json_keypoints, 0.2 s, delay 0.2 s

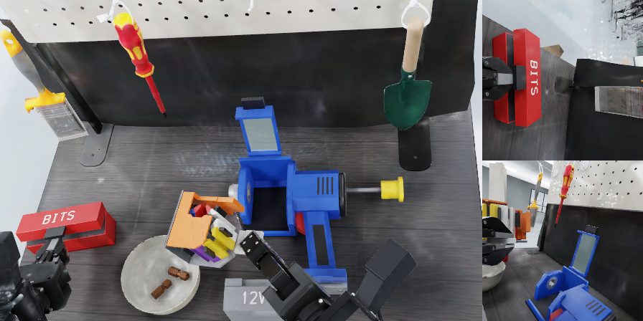R 429 -48 165, 72 67 -18, 1 -27 -96, 7. L 450 292 71, 84 18 -51, 21 -98 0, 0. Camera 154 -200 856, 49 23 -84, 12 -97 -19
{"right": {"points": [342.7, -128.3, 185.9, 429.3, -44.5, 177.9, 429.6, -51.8, 151.7]}, "left": {"points": [349.2, 270.4, 131.5, 452.5, 282.0, 70.8, 448.4, 301.5, 70.7]}}

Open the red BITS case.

{"right": {"points": [342.7, -128.4, 185.7, 429.3, -45.5, 174.4, 429.6, -50.8, 155.2]}, "left": {"points": [387.4, 279.6, 157.2, 491.4, 291.4, 97.6, 487.2, 310.9, 97.5]}}
